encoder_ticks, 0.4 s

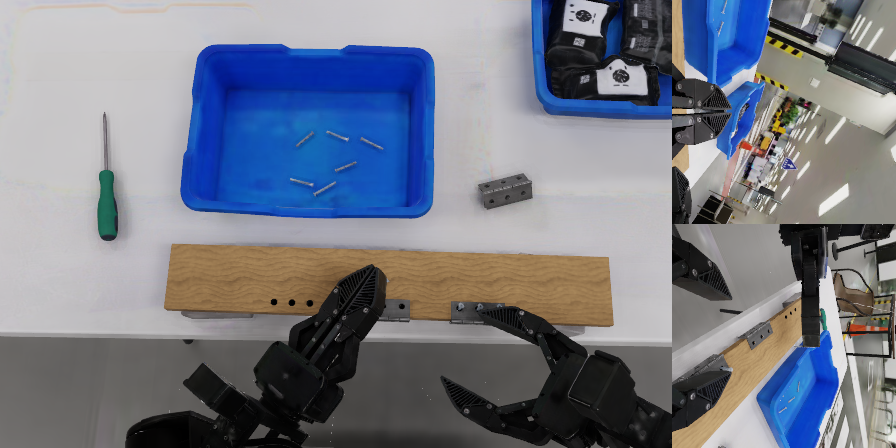R joints 4 -75 57 -125 -30 -6 -4, 243 -92 97, 44 75 -50, 86 -51 0, 80. L joints -24 41 -103 -92 35 -61 39, 305 9 150, 82 -57 5, -54 -74 41, 3. Camera 152 5 854, 29 6 -95, 4 -100 -5
2096,1200,2696,623,1704,1985,2005,80,1774,2518,872,998,2445,1353,2491,3

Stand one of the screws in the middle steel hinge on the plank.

2096,1200,2696,623,1704,1985,2005,80,1748,2560,886,1000,2336,1463,2449,0
